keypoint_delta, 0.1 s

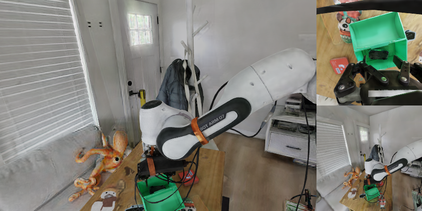R -36 536 530, 0 100 1, -99 0 -12, 80. Camera 597, -2 36 93, 100 6 0

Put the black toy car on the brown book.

R496520503498499496507500496
